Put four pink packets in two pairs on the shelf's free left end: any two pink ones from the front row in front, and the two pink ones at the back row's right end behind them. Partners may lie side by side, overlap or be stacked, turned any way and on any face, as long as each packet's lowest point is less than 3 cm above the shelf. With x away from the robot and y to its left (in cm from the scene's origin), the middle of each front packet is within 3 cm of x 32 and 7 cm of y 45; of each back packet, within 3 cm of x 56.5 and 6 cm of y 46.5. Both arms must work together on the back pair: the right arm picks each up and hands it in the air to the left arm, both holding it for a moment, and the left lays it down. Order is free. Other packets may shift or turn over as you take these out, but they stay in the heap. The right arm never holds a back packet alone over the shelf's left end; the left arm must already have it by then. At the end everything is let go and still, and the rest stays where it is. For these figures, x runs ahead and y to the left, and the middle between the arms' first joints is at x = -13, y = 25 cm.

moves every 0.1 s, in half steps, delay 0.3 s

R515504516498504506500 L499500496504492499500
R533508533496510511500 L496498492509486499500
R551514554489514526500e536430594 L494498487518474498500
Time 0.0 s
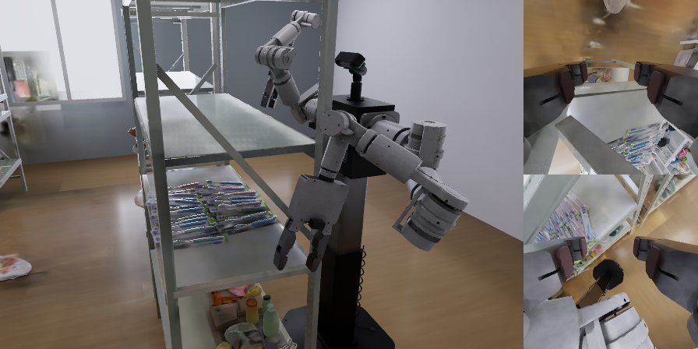C520 R508587748470595491535520591101e506523701 L526665502473596491410471466102e608593458

R567522573483518536500e571404638 L493498483525464496500
R562528569480520537500 L493500478527460497500
R549528558480514537500 L493500478527460497500
R536530547481510540500 L493498478527460497500
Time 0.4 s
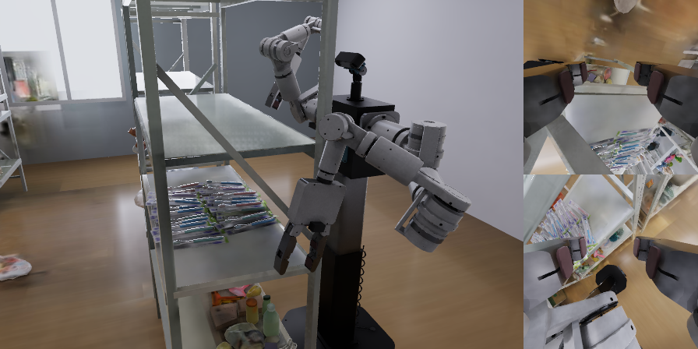C520 R516590758456589488537530588101e513514713 L525666499476597496416477450102e610594458

R528534535481508540500 L490498480529460498500
R518536528482506538500 L490498480529462496500
R510538520482502538500 L490498480527460495500
R500538511484500539500 L489498479527460497500
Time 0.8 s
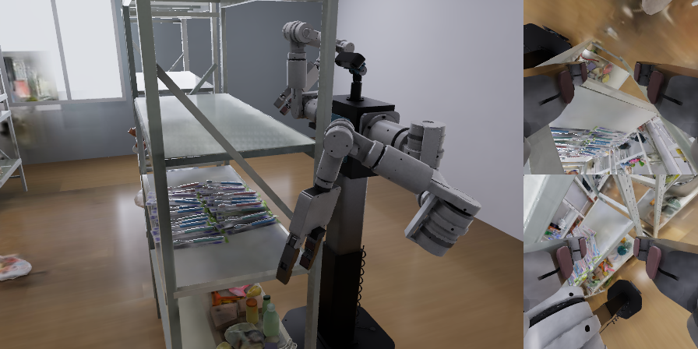C520 R526596770431570482532552579101e541499740 L524666495478597509436493424102e616596457

R494540504484498539500 L488498481529462498500
R485542499486496538500 L487498483529460496500
R479544494489496536500 L485496482529460496500
R469546487491494537500 L483496483529462496500
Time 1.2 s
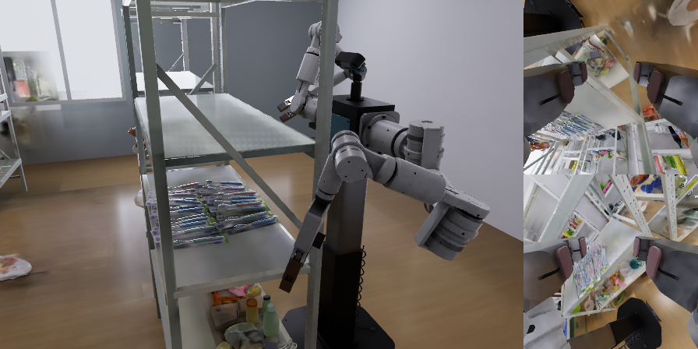C520 R527604774414545476515567572101e574501763 L522666491476594523462513409102e621598457

R461546479495492537500 L482496485529462496500
R447548470500490536500 L479494486529462496500
R436552464502488535500 L477494487531464496500
R423552455507486532500 L471494492532464499500
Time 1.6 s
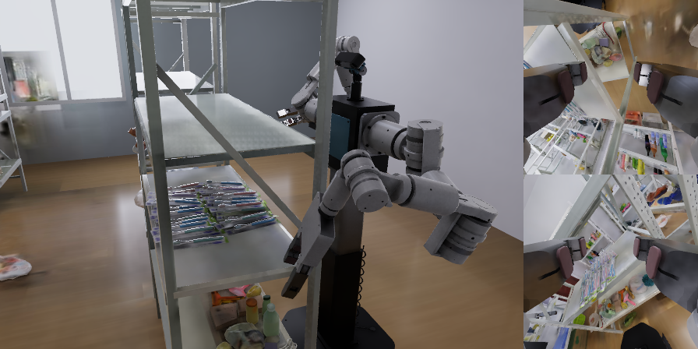C520 R522613773407521470495573569101e600517780 L520666489472590535487532406102e625600457

R413554445510486531500 L468492495531464496500
R408552441514486526500 L454488505535468498500e501524504
R403550438519486524500e530648530 L435482515536470500500
R402544437518486521500e525650518 L419478537535480504500
